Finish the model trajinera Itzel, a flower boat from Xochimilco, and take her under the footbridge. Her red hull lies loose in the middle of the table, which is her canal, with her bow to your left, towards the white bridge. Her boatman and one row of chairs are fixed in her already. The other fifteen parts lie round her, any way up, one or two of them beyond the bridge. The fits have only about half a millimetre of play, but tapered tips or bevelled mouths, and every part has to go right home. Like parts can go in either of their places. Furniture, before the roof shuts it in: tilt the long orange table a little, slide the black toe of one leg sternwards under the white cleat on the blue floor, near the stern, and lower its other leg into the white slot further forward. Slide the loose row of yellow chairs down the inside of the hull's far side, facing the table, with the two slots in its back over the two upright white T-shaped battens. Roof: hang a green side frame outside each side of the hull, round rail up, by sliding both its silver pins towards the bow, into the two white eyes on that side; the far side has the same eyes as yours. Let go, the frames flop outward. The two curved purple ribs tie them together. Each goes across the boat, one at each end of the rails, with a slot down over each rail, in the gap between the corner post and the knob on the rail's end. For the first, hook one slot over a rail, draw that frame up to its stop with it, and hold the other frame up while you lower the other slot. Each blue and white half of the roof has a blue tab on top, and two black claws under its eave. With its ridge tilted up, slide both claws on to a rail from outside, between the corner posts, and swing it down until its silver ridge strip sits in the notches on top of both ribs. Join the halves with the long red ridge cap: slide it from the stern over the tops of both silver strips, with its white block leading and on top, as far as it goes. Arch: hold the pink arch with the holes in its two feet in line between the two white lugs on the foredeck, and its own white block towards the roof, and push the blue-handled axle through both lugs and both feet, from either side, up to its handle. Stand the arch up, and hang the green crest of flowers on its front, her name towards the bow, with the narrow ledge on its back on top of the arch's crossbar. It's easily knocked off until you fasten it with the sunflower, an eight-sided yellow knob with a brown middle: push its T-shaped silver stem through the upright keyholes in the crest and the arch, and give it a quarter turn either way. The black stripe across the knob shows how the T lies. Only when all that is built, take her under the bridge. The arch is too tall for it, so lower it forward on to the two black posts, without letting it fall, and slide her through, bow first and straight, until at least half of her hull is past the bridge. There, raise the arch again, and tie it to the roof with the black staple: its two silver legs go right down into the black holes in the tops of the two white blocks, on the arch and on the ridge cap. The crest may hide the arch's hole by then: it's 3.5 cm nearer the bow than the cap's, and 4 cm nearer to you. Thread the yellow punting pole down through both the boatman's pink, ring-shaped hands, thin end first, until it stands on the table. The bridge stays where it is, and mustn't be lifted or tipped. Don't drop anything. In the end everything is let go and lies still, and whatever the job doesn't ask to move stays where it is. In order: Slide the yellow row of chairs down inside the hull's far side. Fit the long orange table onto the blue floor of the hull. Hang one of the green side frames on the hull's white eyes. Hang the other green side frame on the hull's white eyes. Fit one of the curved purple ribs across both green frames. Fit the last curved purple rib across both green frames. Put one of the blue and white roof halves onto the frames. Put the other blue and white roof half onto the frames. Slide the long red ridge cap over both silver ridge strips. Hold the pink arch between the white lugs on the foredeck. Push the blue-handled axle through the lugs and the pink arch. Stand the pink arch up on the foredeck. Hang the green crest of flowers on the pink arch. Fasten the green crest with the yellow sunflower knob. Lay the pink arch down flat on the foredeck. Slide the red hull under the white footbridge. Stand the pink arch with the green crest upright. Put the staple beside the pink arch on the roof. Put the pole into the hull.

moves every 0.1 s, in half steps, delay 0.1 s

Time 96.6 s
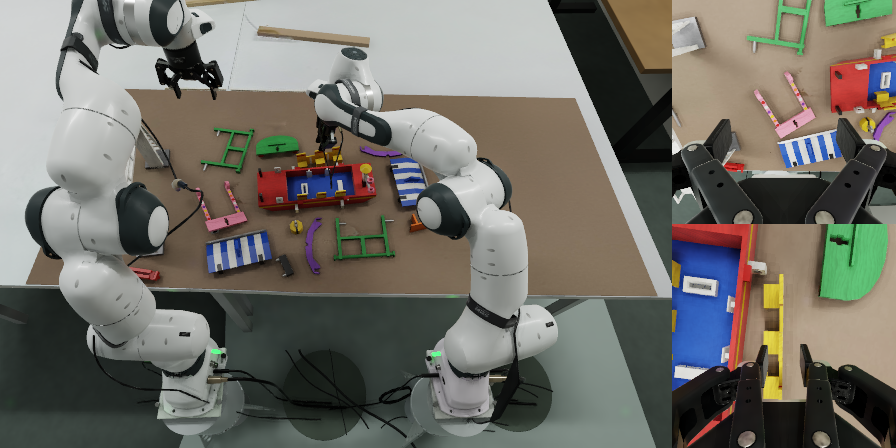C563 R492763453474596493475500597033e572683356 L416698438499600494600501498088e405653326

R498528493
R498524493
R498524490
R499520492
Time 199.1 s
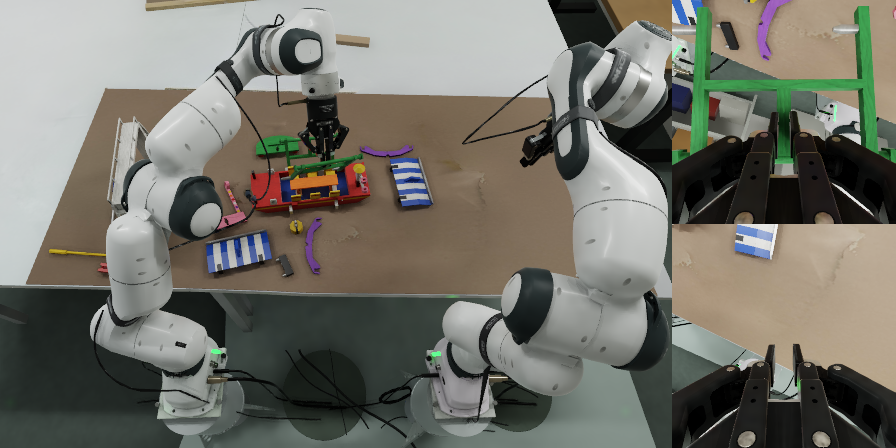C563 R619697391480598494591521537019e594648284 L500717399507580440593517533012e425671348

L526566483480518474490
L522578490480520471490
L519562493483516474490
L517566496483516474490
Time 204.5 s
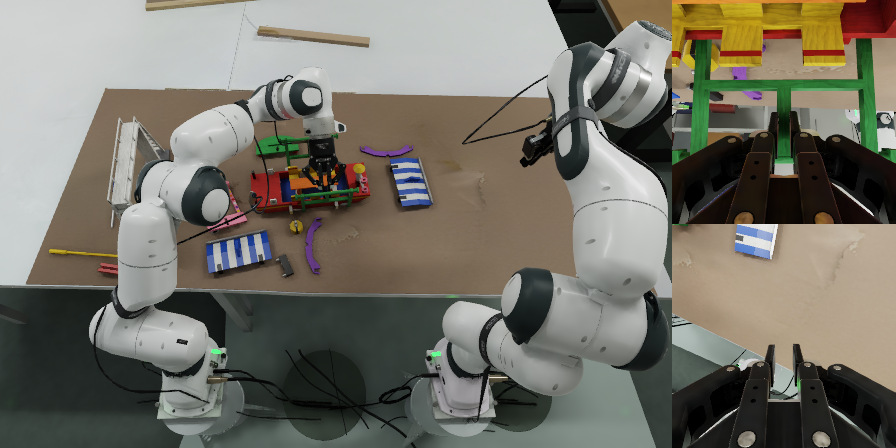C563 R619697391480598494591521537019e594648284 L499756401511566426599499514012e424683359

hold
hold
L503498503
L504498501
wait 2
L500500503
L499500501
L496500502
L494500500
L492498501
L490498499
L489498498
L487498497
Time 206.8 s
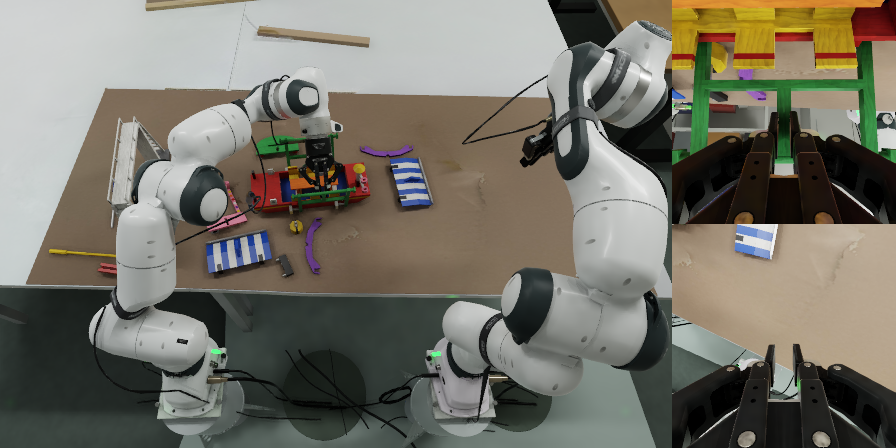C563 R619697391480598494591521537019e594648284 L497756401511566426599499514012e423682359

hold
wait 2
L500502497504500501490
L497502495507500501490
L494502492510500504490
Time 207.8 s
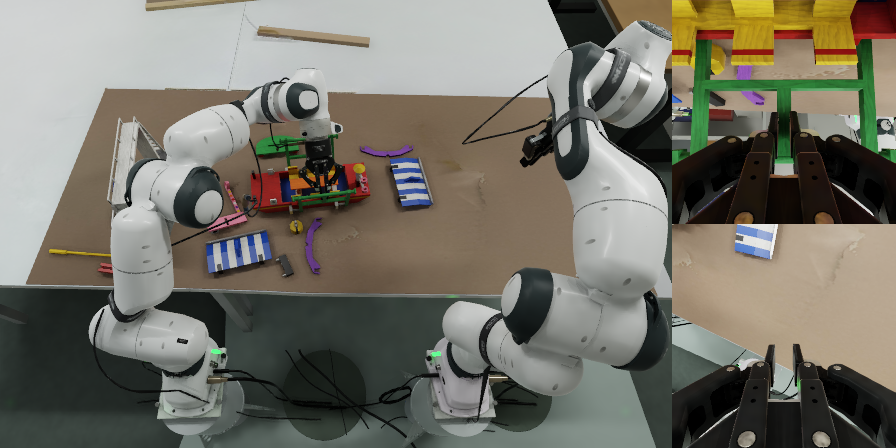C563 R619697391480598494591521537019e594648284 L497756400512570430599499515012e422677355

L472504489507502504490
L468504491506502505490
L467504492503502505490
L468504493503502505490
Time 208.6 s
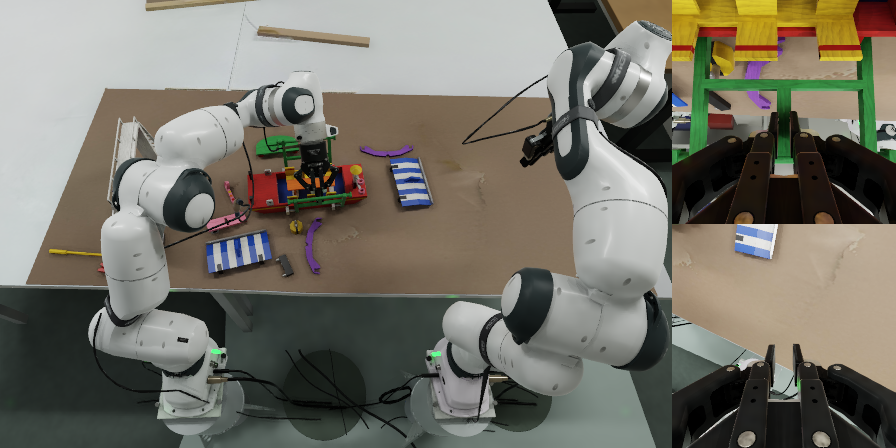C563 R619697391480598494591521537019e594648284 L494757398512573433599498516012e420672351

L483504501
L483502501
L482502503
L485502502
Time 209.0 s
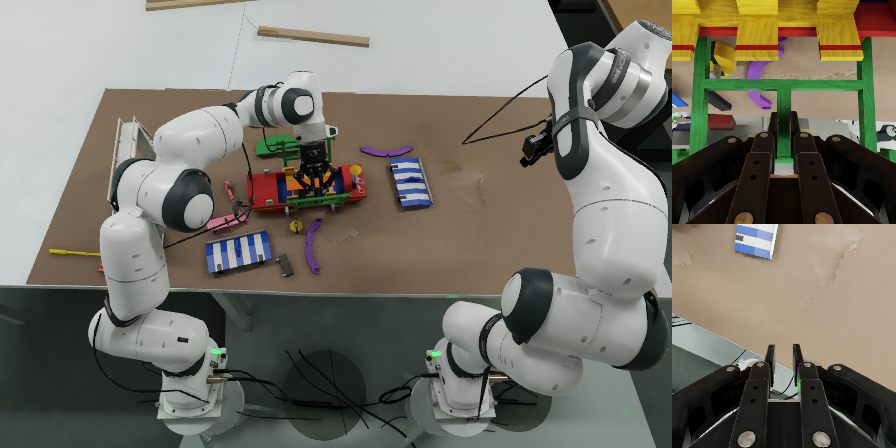C563 R619697391480598494591521537019e594648284 L494757397512573433599498515012e420671350

L487502502
L495500503
hold
hold
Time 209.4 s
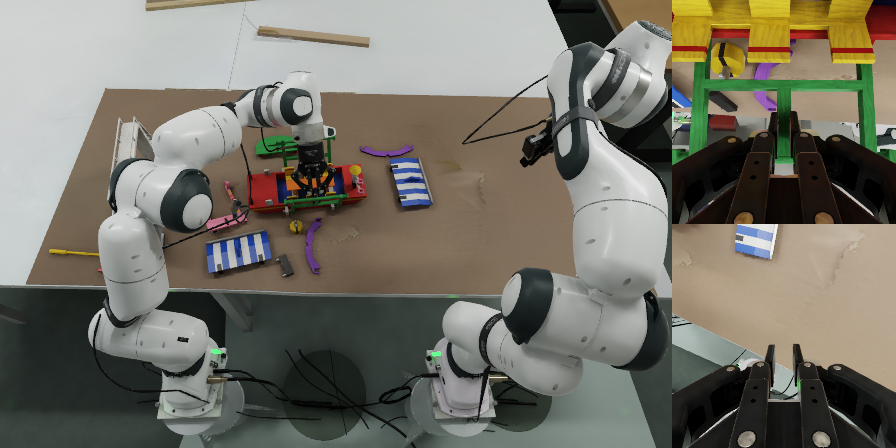C563 R619697391480598494591521537019e594648284 L492757397510574434599500515012e419671350

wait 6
L503500503
L503500503
L503500503
L503500503
L504500501
L504500501
L500500500
L496500499
L493500499
L490500496
L486500495
L484502494501500499490
L480502493
L477502490
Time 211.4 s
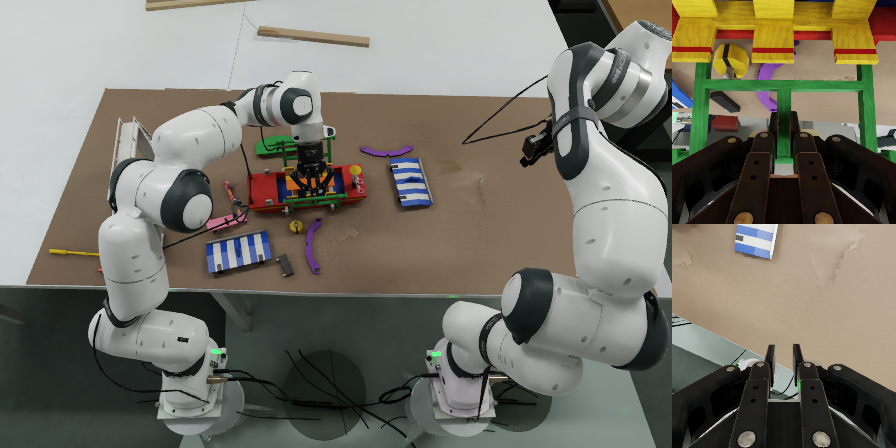C563 R619697391480598494591521537019e594648284 L491757398509574434599500514012e419671350

L478502491
L478502491
L482502490
L482502490
L482502490
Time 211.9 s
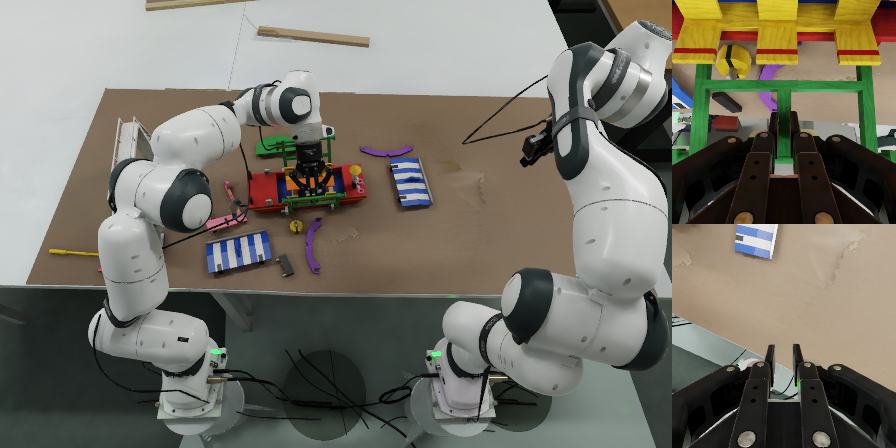C563 R619697391480598494591521537019e594648284 L490757398509574434599500514012e419670350

L485502490
L494502489
L498502490
L499502492
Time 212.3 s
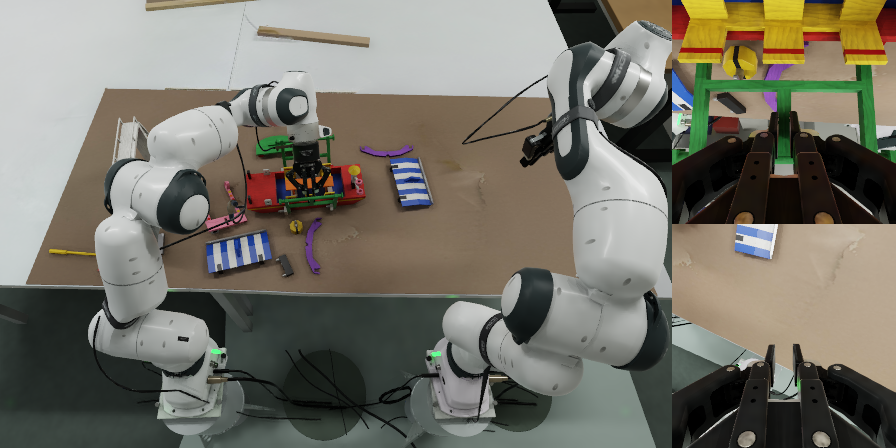C563 R619697391480598494591521537019e594648284 L488757397509575435599500514012e418669348

L501502493
L501502496
L503502497
L503502497
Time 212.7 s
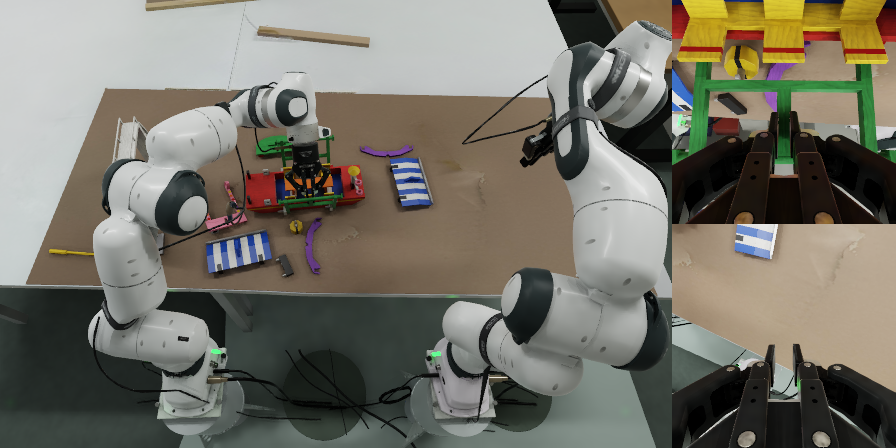C563 R619697391480598494591521537019e594648284 L488757397509576435599500514012e418668347

L503502497
L503502497
L503502497
L503502497
L503502497
L503500497
L503500497
L503500497500500500524
L503500497500500500524
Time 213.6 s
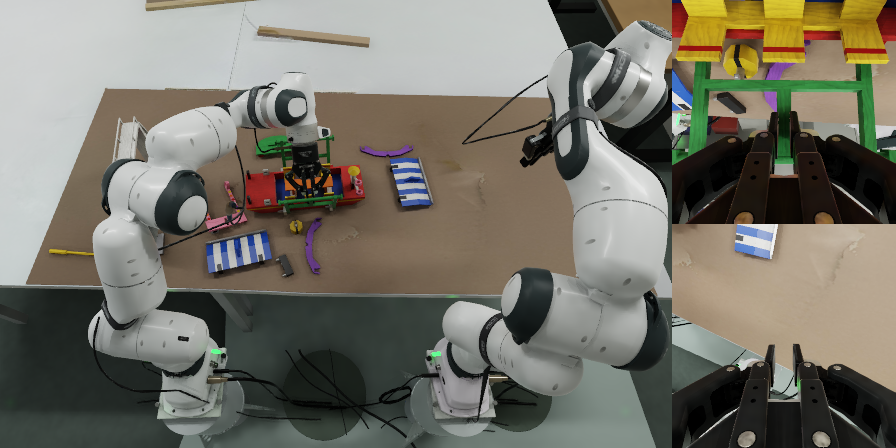C563 R619697391480598494591521537019e594648284 L488757397510575435599500514012e418668347

L503500500500500500524
L504498501500500500516
L506492508
L508492509
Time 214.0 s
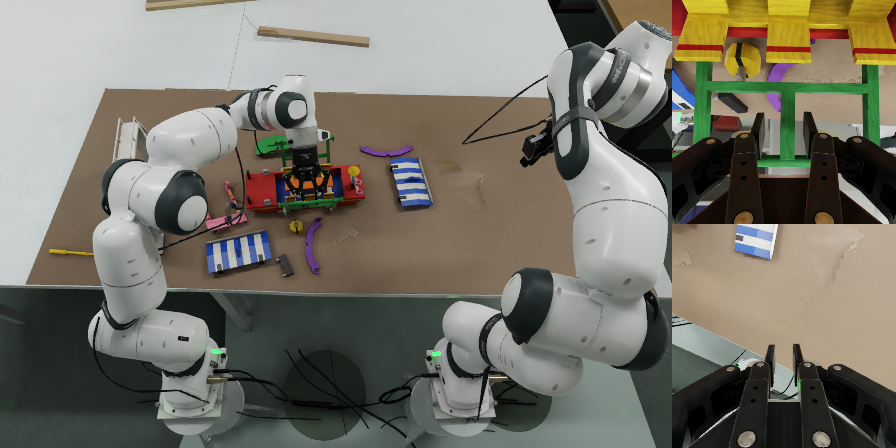C563 R619697391480598494591521537019e594648284 L487758395509574434599500514036e418668347

L508492509
L508492509
L505494507
L504498504
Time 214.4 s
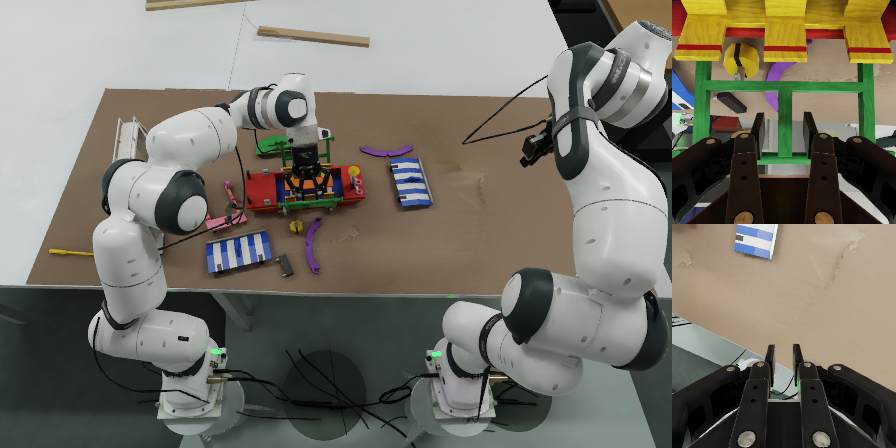C563 R619697391480598494591521537019e594648284 L488757396510575434599500514036e418668347

hold
hold
R485516516501490499500 L499488510
R471532533501482499500 L497476521
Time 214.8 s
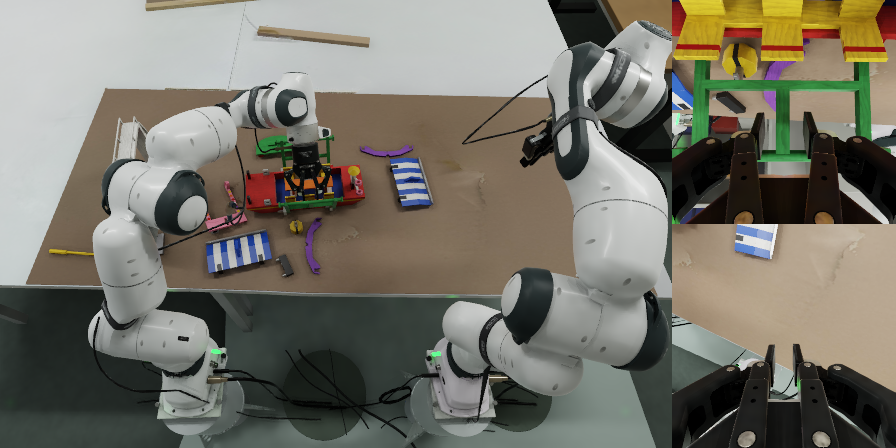C563 R619697391480598494590521537019e594648285 L488757396510575435599499514036e418668348

R456548549503474497500 L496468531
R447560563505472497500 L494466534
R445568566505470497500 L491468535
R444570563507468495500 L472466531507500504500
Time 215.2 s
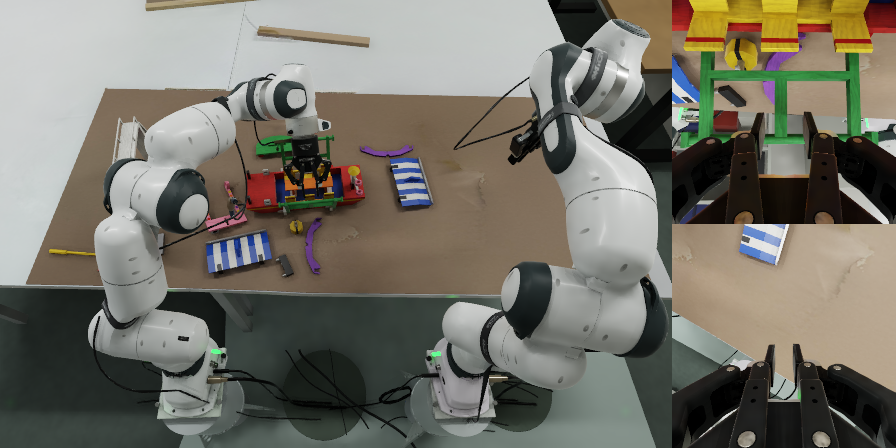C563 R613703397482598492585520548019e594647289 L488752400511575434599499514036e418669349

R446568561508468497500 L456462528514500505500
R445568559508468497500 L439456524519500506500
R461550541507478498500 L444464515516502506500
R461550541505478497507 L429460504520502507500
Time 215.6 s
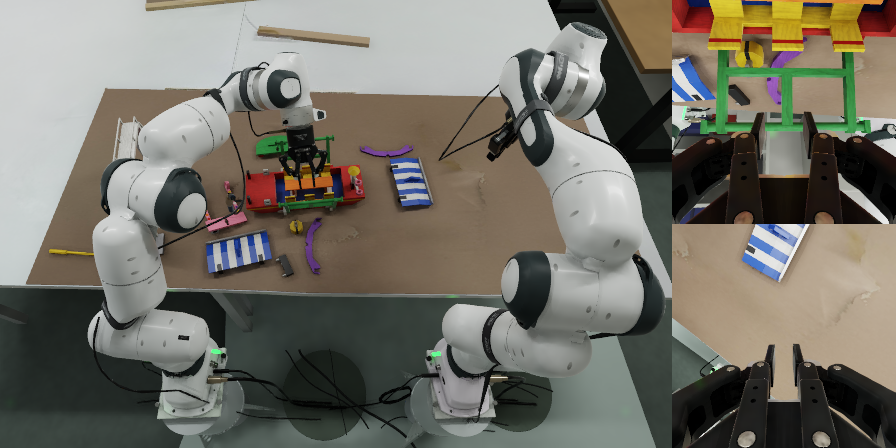C563 R605712406484598491577518562019e595647294 L485746404512577437599498516036e416668348

R460552545508476497507 L416460498526504507500
R451558553508472497507 L402458493530506508500
R460550542507478495500 L414468491529504507500
R459552544505478497500 L412468491532504507500
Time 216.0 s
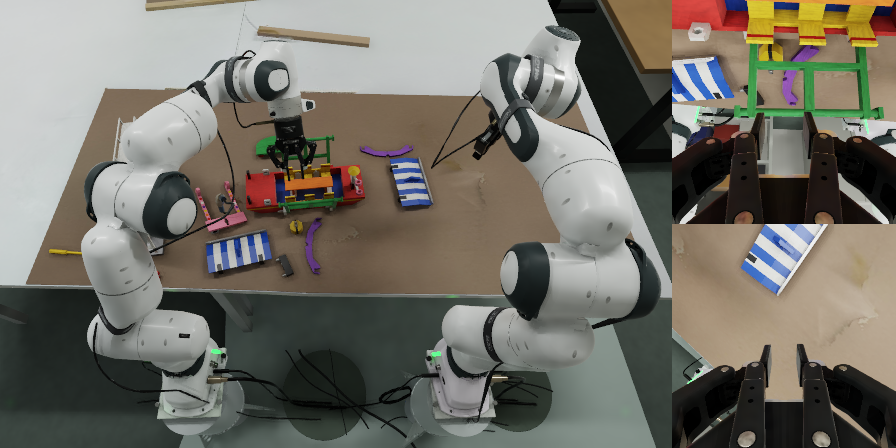C563 R599718413486599492569516571027e596647299 L476739406510582444599499516036e414663342

R458552548507476498500 L407470490533504508500
R451556555508472497500 L398466492536504508500
R460546545507478498500 L413474493530504508500
R458546548505478497506 L410472490532504507500
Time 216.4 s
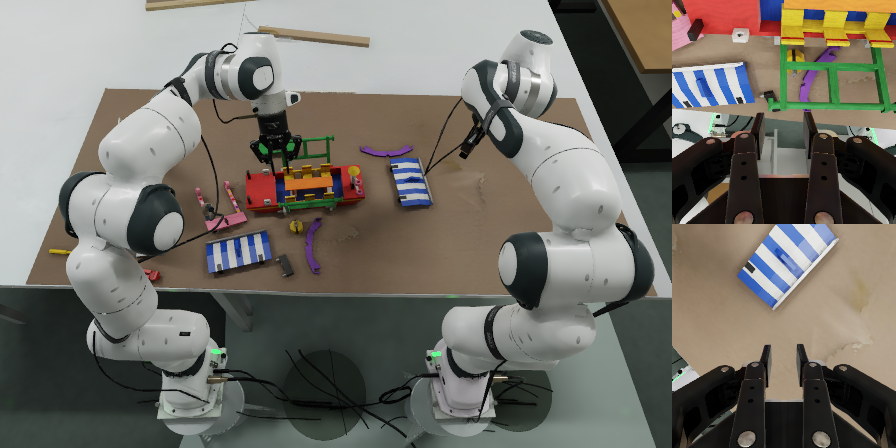C563 R593726419488599492559514579027e596648305 L466732406509588454599499516036e411656331

R455546554507476498506 L406470492532504507500
R450550560508472497506 L399468493534504506500
R458542551507478498500 L413474493529504507500
R456544552505476497500 L412472491530504508500
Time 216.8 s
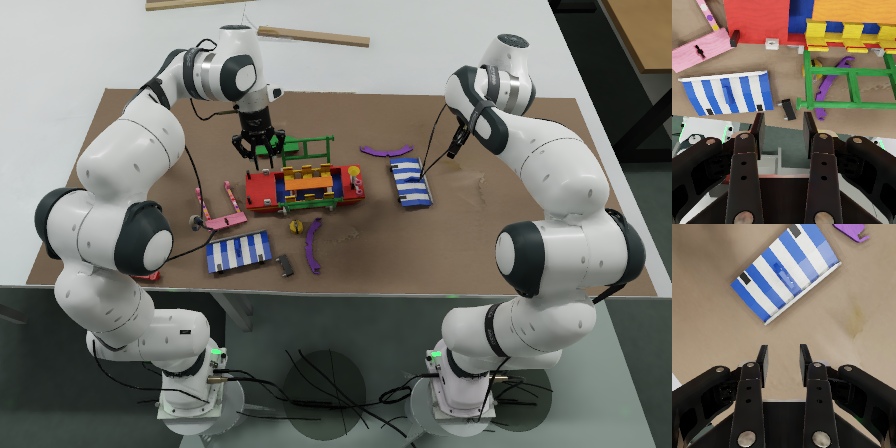C563 R587733425490599492549511586033e597649312 L456726406507593465599499516036e410651319

R455546557507476498500 L409470491533504508500
R449552564508472497500 L402466493536504508500
R456542552507478498500 L416472492529504507500
R452546554507476498507 L414472491529504507500
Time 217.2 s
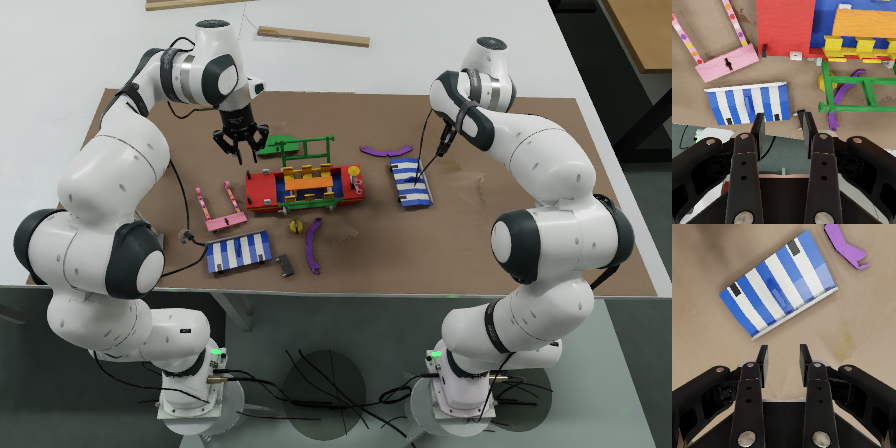C563 R581740432493599493538509592033e596651319 L446720406505597477599499516036e409648308

R451546558507474498507 L415472494529504507500
R446552564507472498507 L409470494530504508500
R455540551506478500500 L426478493526504507500
R452544554506478500500 L433482491523504507500
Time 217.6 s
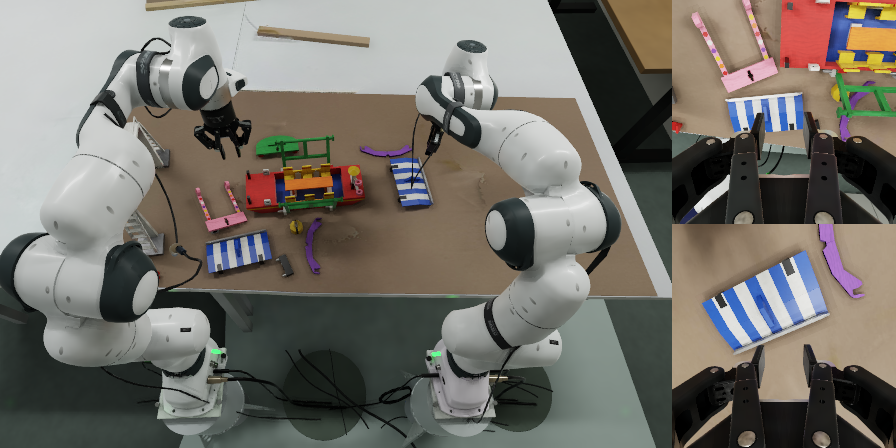C563 R575747439495600494525507596039e596654327 L436714406503599488599499516036e408647298

R451546558507476498500 L440486492520504507500
R445550566508472497500 L437486495520504507500
R451540553507478498500 L447492496517504505500
R448544556506478500506 L460498497513504503500
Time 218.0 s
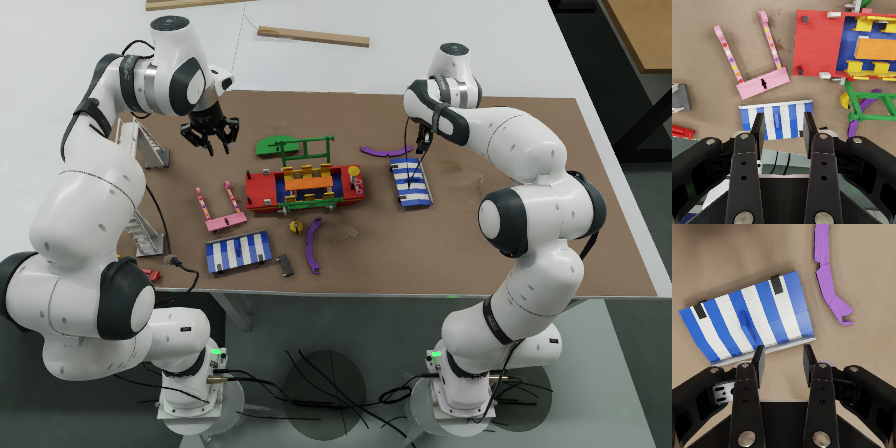C563 R570754445497600495513505599039e595658334 L430710406502600495599499516036e408647292

R448546558506474500506 L471504496510504504500
R442552566508472499505 L477508499507504504500
R452542554507478501500 L479510500507504504500
R453546550506480500500 L479510500507504504500
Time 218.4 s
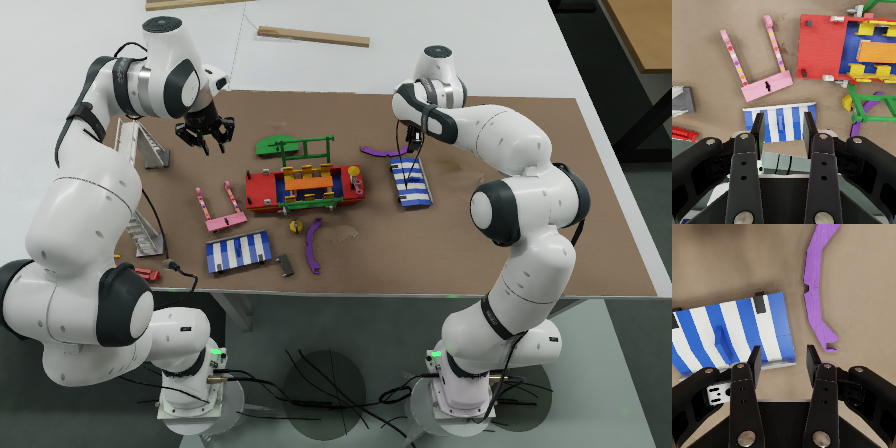C563 R564761452498600496501504600045e594663342 L428709406502600497599499516036e408647289

R457544545506482500500 L481506497504504504500
R459540544507482501500 L487502494
R464532535507488501500 L493500496
R471530527506490500500
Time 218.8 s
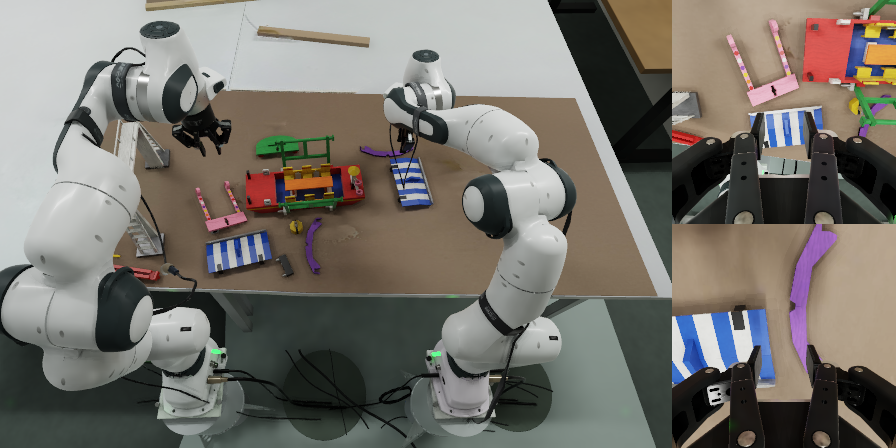C563 R559768457499600497492503600045e593668348 L426710405500600499599500515036e408647287

R476526521506494500500
R478524518504494501500
R480522517504496501500 L503500503
R481516515504496501500 L503500503
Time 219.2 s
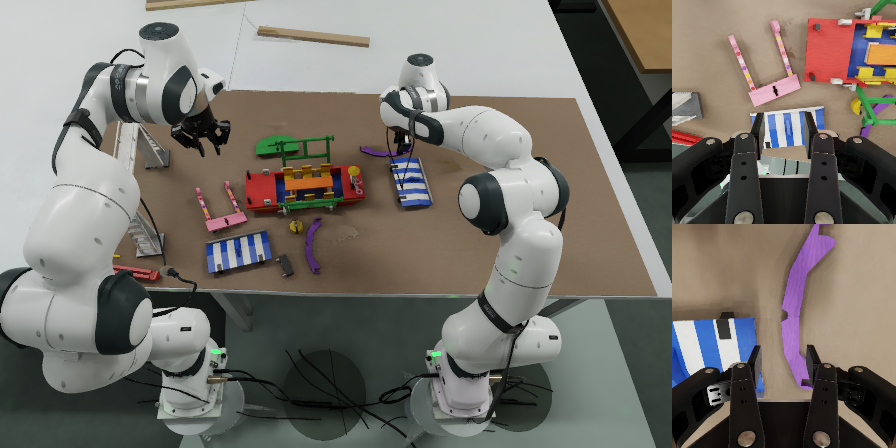C563 R558772459499600497489502599045e592671351 L426710405500600500599500514036e408647286

R482514511 L503500503
R482514511 L503500503
R482516508 L503500503
R483516507
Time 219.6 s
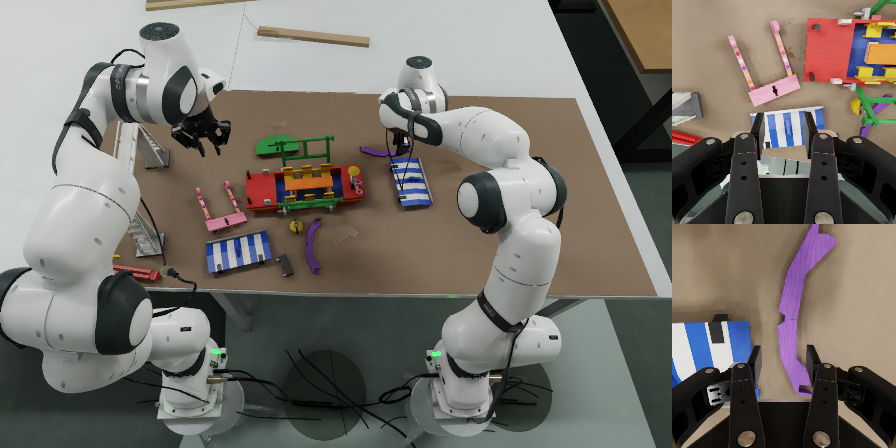C563 R558775460499600497488503599045e592672352 L426710405500600500599500514036e408647286

R483512507
R486506507
R486502507
R486500507
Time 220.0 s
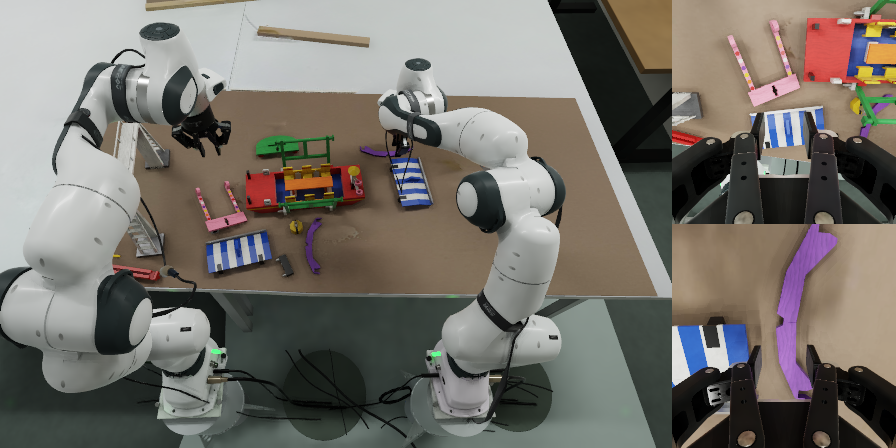C563 R557777460499600497488503599045e592673353 L426710405500600500599500514036e408647287

R486498507
R486498507 L500496503
R489500504 L500496503
R493500502
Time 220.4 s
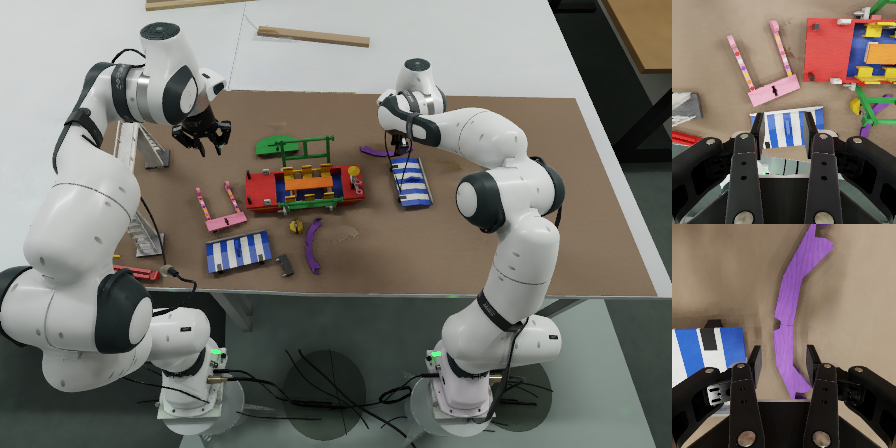C563 R556776461498600499487501599045e592673353 L426710405500600500599500514036e408647287

hold
hold
R503502497
R503502497
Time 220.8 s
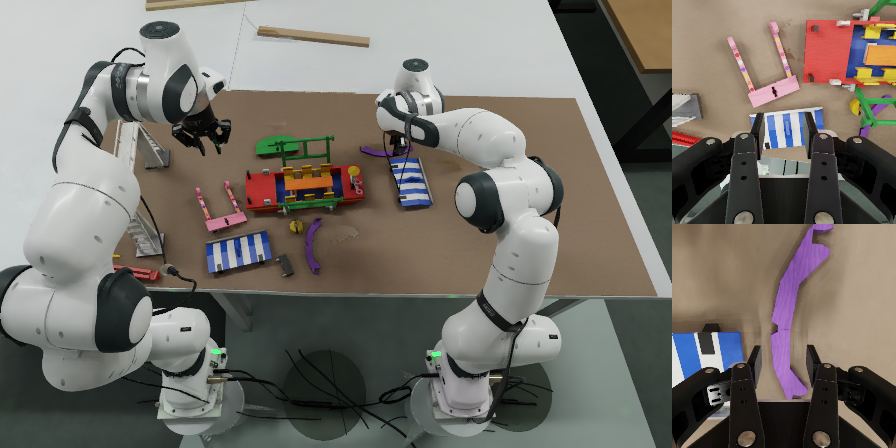C563 R555776461499600499487500599045e591673353 L426710406500600500599500514036e408647287

R501502496
R501500496
R498500496
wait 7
R501506499
R501512499
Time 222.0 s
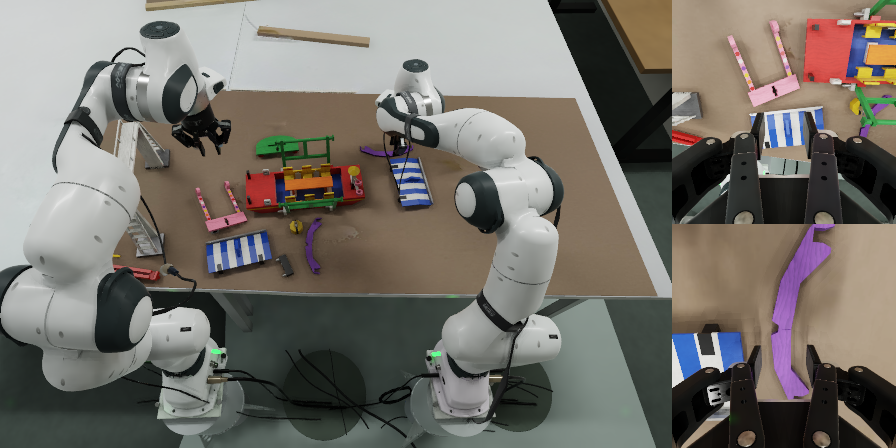C563 R555777461499600499487500599045e591673353 L426710405500600499599500514036e408647287

R501518499
R501520499
R500520500
R500520503
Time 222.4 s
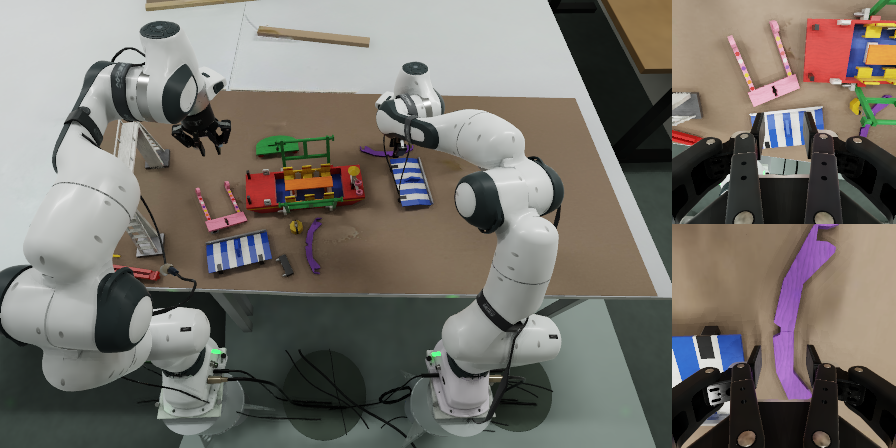C563 R555779460499600499487500599045e591673353 L426710405500600499599500514036e408647287

R500522503
R500518506
R500516506
R500512506
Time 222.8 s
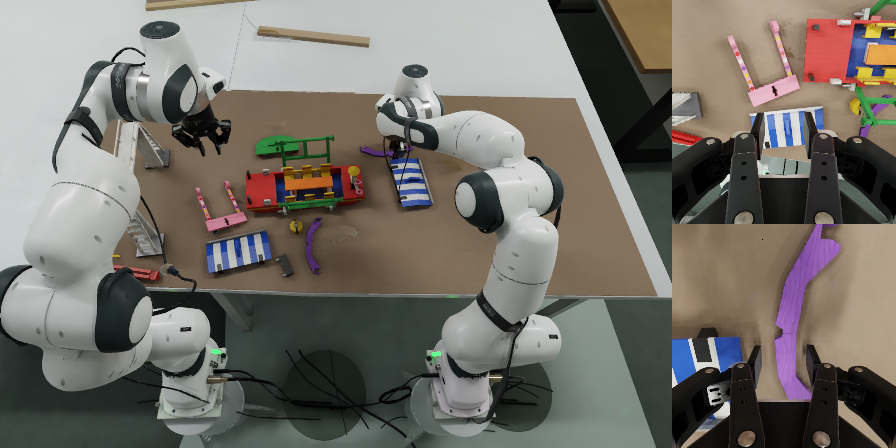C563 R556780460499600499488500599045e591673353 L426710405500600499599500514036e408647287

R499510507
R499510507
R499510507
R499508507
R499506507
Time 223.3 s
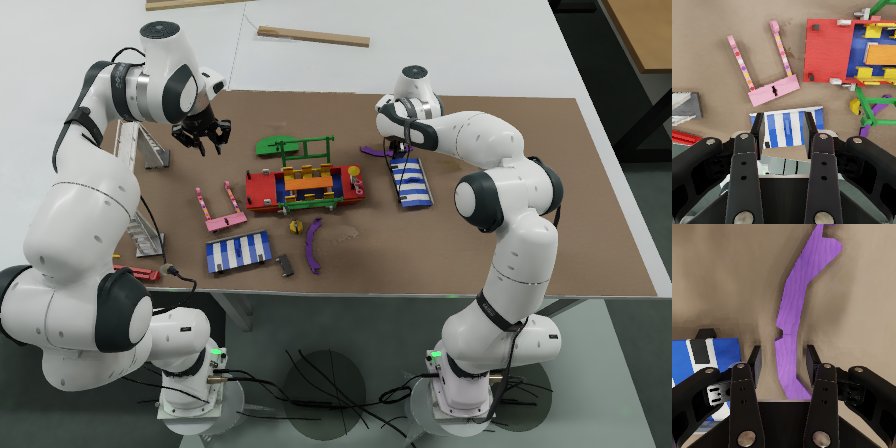C563 R556781460499600499487501599045e591673353 L426710405500600499599500514036e408647287

R499502507
R499498507
R499496507
R499498504
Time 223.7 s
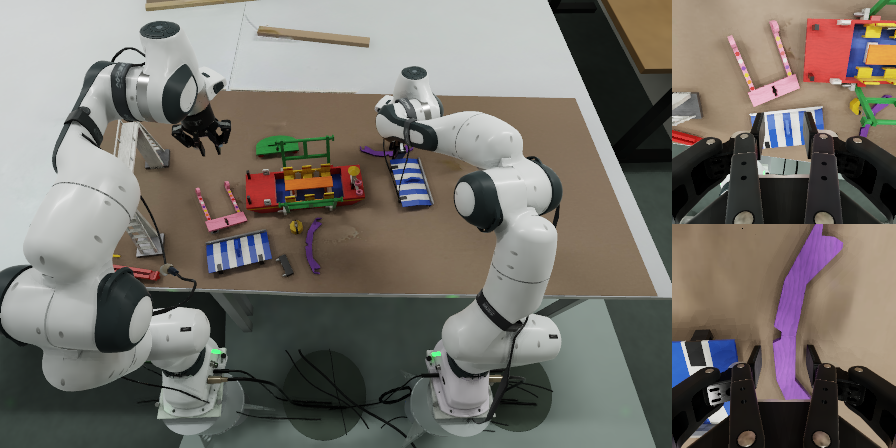C563 R555782460499600499487500599045e591674354 L426710405500600499599500514036e408647287

hold
hold
hold
R503500497500500500460
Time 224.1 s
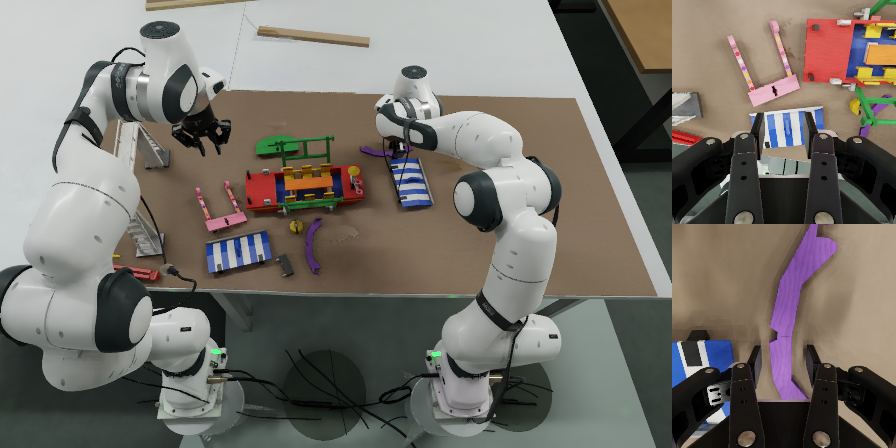C563 R555782461499600500487500599045e591674354 L426710405500600499599500514036e408647287

R503498497500500500460
R503498497500500500460
R501500496500500500471
R501502496500500500481
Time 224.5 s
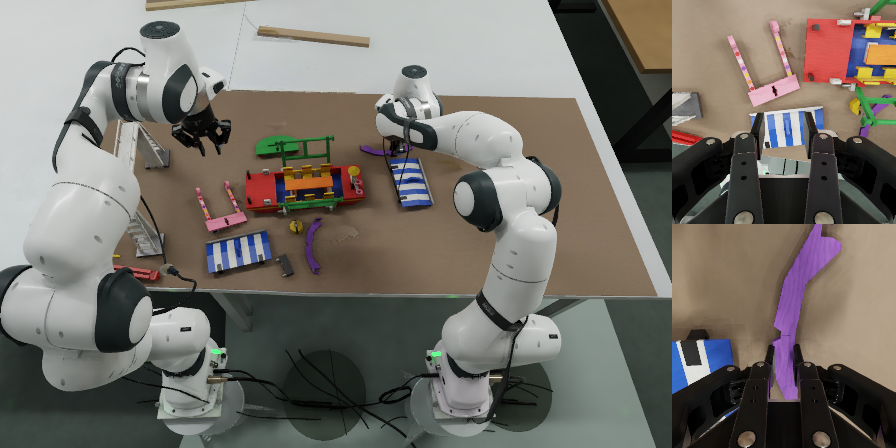C563 R555781461499600500487500599019e591674354 L426710405500600499599500514036e408647287

R501500496500500500481
R501500496500500500481
R501500496
R501500496
R501500496
R501500496
R501500496
R501500496
R501500496
R501500496
R501500496
R501500496
hold
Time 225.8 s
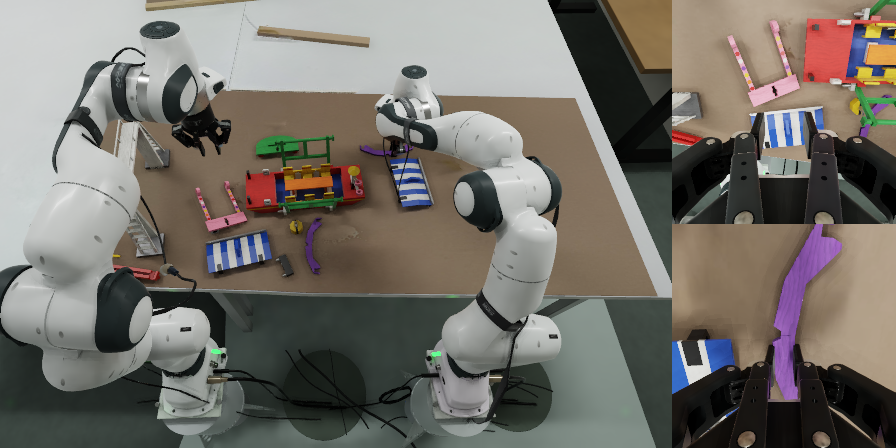C563 R555782461499600500488500599019e591674354 L426710405500600499599500514036e408647287

hold
hold
R500486500 L524500506498498490500
R500474500 L547498510497498482500
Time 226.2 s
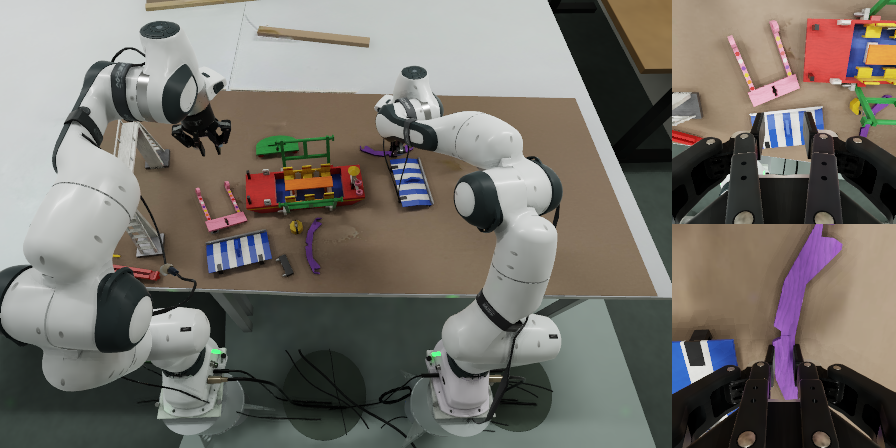C563 R555782461499600500487500599019e591674354 L426710405500600499599500514036e408647287

R499450499497504503490 L577498515495498469500
R494426498493508505490 L598498522493498459500
R494418495492508506490 L592500526492498461500
R485404492488514511490 L588498530493496462500
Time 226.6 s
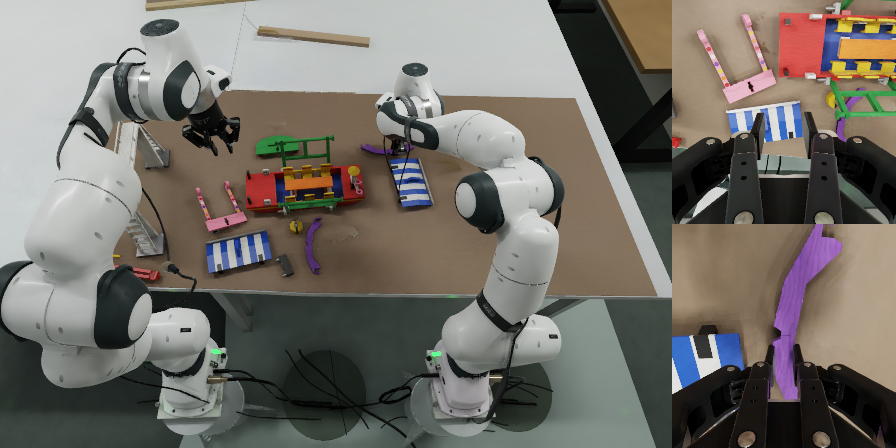C563 R556777460499600500489500599019e591672352 L435709406511599498598489515036e408647289

R478396489484518515490 L588498533493496462500
R472390489483522519490 L591496533495496461500
R474412493485516516490 L571496531497496468500
R474412493484518518490 L571496531497496468500
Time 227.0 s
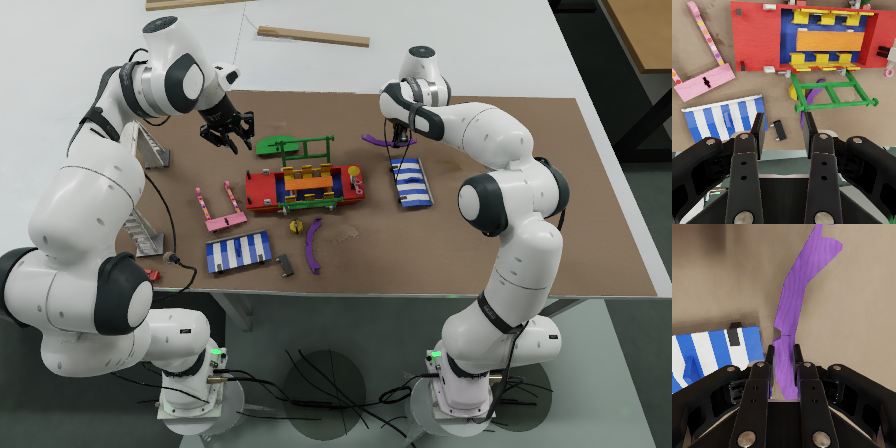C563 R555764458495600495497505600019e591670350 L447709408527596494595474516036e407647294

R471410490483520519490 L576494532495496466500
R468398491481522521490 L584492535496496462500
R473414495484516518490 L566494531498496469500
R470410489483518519490 L570494533498496469500
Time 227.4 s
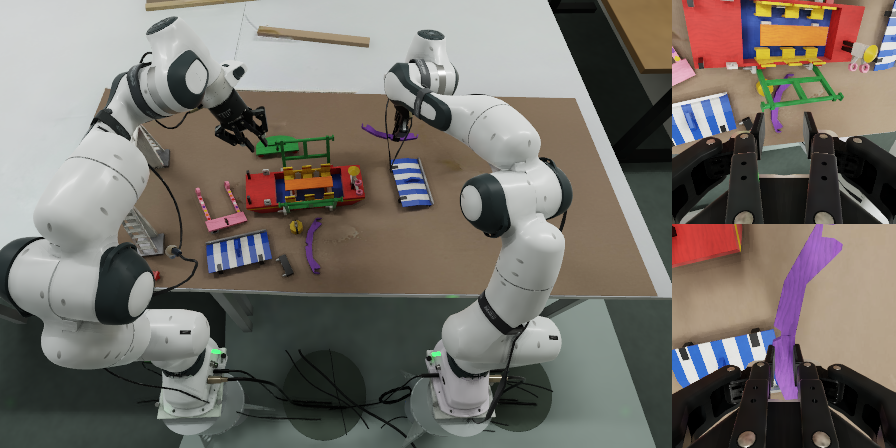C563 R553753456489599489507512599019e592669349 L458709410540591491591462518036e407647298

R462408482481520521490 L577494534498496466500
R458402479480524522490 L586492536498498460500
R449400471479526524490 L591500535498498460500
R442402462477528525490 L591506535499498462500
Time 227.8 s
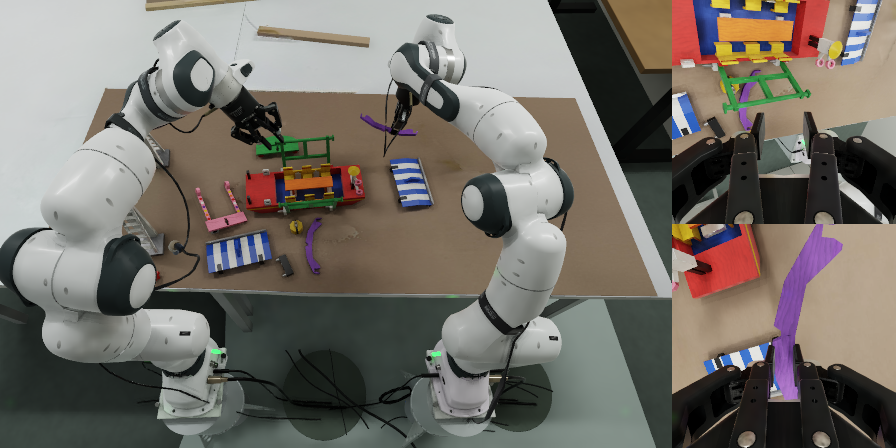C563 R549743453481597484517520597019e593669349 L469709412553584489584450521036e407647302

R445414462479524524490 L583510533499498467500
R439424454479524524490 L567518527500498476500
R434432447477526525490 L554526521502498483500
R434440445479524524490 L544526517503498487500
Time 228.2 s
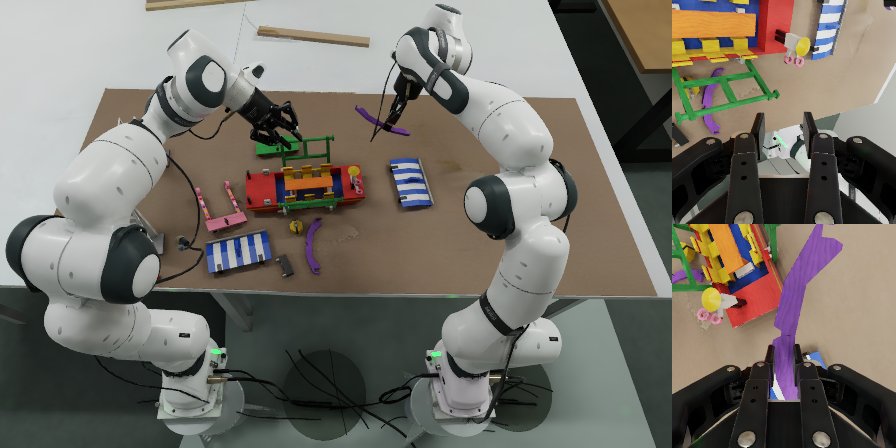C563 R541733447469593478528531591019e593667347 L480711414563577487577441523036e408648307

R432452435480524522490 L536526513505498488500
R430458428479524521490 L529524510505498491500
R426464424480524522490 L525524508507498493500
R446470447488518516490 L516516509507496493500
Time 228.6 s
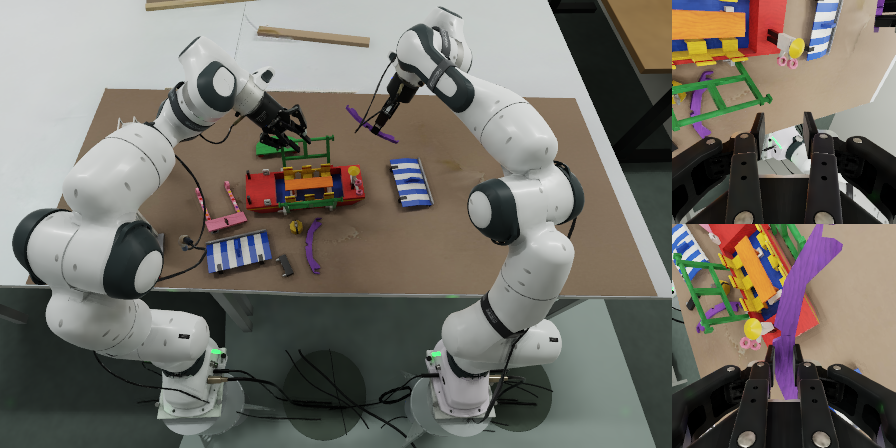C563 R531728439457586473535543583019e593663342 L485714415564575486576439523036e408648309

R446476447490520515490 L512510511507496493500
R440478444488522516490 L506506511504496493500
R430480438487524521490 L505504510504498493500
R443482450491518516490 L505504510504498493500
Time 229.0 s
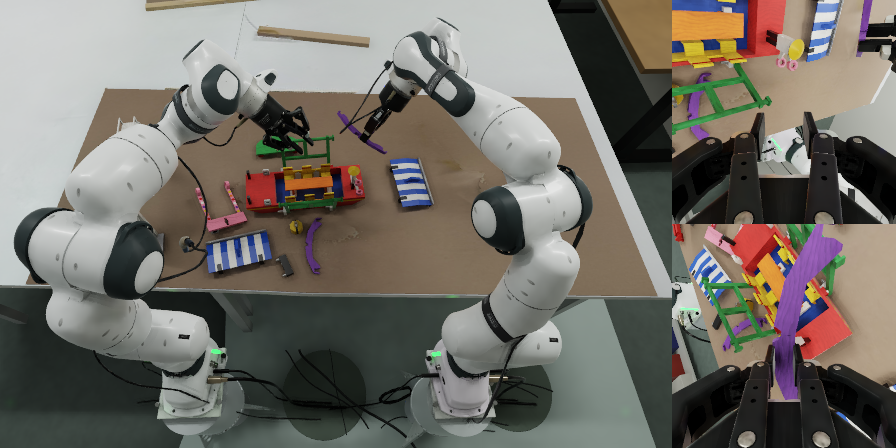C563 R523727430450582472541551576019e593659336 L486716414565575487576439523036e409648310

R443480447491520516490 L505504510504498493500
R440478444490522518490 L502504510505498494500
R430478438487524518490 L500504506
R444478448490520515490
